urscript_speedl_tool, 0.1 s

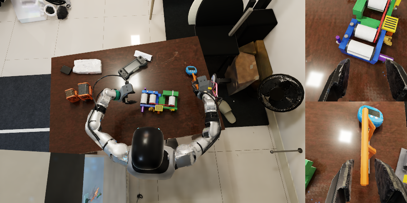R 265 974 411, -17 64 75, 98 1 22, 30. L -120 946 335, 76 63 12, 15 0 -99, 56. Camera 1078, -1 95 31, 100 1 0

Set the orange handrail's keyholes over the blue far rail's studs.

speedl(in_tool([-0.002, 0.003, 0.005, -0.04, -0.02, 0.04]), a=5) # right
rq_move(255) # right
speedl(in_tool([0.000, 0.000, 0.000, 0.00, 0.00, 0.00]), a=5) # left
rq_move(76) # left
